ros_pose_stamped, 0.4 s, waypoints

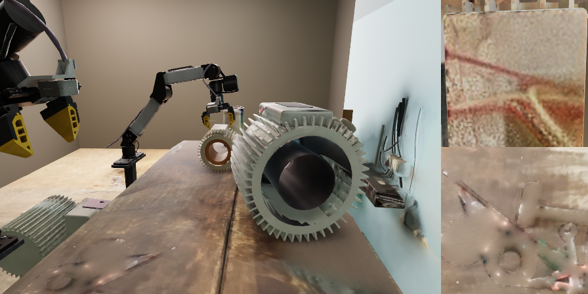R 275 -443 297, 46 0 -89, -2 -100 -1, 94. L 455 340 190, 15 -32 -94, -99 0 -16, 85. Camera 619 -864 408, -13 96 -25, 99 13 0
right_pose: {position: {x: 0.2746, y: -0.4435, z: 0.2974}, orientation: {x: -0.972, y: 0.010, z: -0.236, w: 0.004}}
right_gripper: {position: 0.0940}
left_pose: {position: {x: 0.4546, y: 0.3404, z: 0.1896}, orientation: {x: 0.688, y: -0.704, z: 0.168, w: 0.059}}
left_gripper: {position: 0.0846}

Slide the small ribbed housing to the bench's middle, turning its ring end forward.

right_pose: {position: {x: 0.2746, y: -0.4435, z: 0.2975}, orientation: {x: -0.972, y: 0.010, z: -0.236, w: 0.004}}
left_pose: {position: {x: 0.4554, y: 0.3459, z: 0.1880}, orientation: {x: 0.713, y: -0.680, z: 0.158, w: 0.060}}
left_gripper: {position: 0.0454}
